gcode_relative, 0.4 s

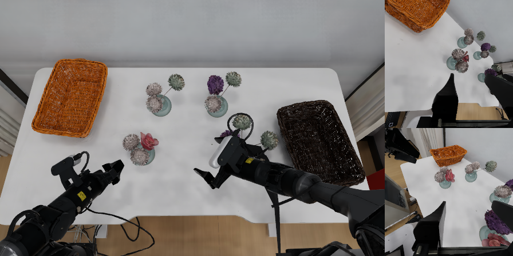R 264 -43 181, 44 69 -58, 85 -52 2, 100. L 218 224 182, 71 -28 -65, 21 -79 58, 71. Camera 3 5 907, 43 0 -90, 2 -100 1

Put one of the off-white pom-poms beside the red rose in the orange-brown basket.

T1 G91 G1 X26.7 Y42.5 Z-29.7 A1.1 B-0.2 C11.0 S99.8
T2 G91 G1 X13.9 Y-12.8 Z-15.8 A-7.1 B2.7 C1.7 S69.9
